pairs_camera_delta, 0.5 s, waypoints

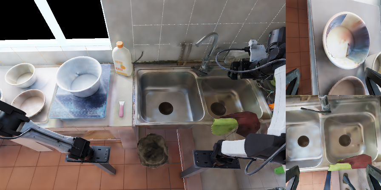R 404 -85 661, 3 5 100, 100 2 -3, 98. L -785 74 708, -43 12 90, 2 -99 14, 97. Camera 1011, -1 -52 -85

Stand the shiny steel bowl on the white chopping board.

R: position x=+0 y=+0 z=+0 | L: position x=+14 y=+1 z=-12 rotation rx=-0.5 ry=+1.1 rz=-0.8 grip=+1
